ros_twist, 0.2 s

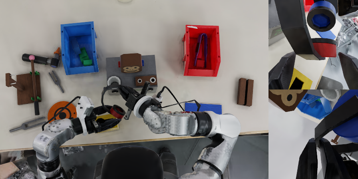R 292 32 185, 64 61 -46, -75 37 -54, 5. L 227 60 124, 33 -89 -30, -71 -45 54, 60. Camera 89 -1 922, 26 0 -97, -2 -100 0

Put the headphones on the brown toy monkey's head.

right_twist: {linear: {x: 0.000, y: 0.000, z: 0.000}, angular: {x: 0.00, y: 0.00, z: 0.00}}
right_gripper: {position: 0.000}
left_twist: {linear: {x: 0.009, y: -0.028, z: -0.006}, angular: {x: 0.00, y: 0.00, z: -0.01}}
left_gripper: {position: 0.060}
